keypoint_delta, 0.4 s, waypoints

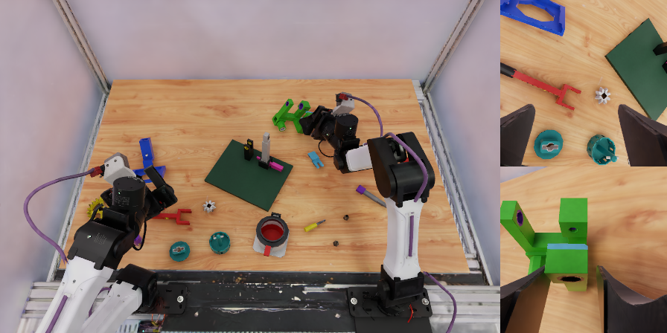R 172 898 712, -36 24 90, 85 49 21, 47. L -247 766 382, -7 58 81, 88 -35 33, 83. Camera 954, -2 86 52, 100 2 0

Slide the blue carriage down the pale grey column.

R562401399442501445438499484 L479486644501554463491504486
